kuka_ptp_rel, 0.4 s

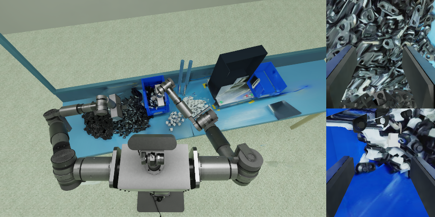R joints 158 -106 -127 -51 21 96 -60, 571 2 135, 34 6 -94, 93 16 34, 44. L joints -142 -57 165 -127 -50 91 -5, 430 251 206, 20 -17 -96, -97 -18 -17, 35. Camera -121 -38 1332, 45 1 -89, 0 -100 -1

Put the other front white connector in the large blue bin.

R: PTP_REL {A1 -8.48, A2 -1.24, A3 3.98, A4 -18.23, A5 -7.97, A6 17.40, A7 19.02}
R: GRIP(43.1)
L: GRIP(35.6)
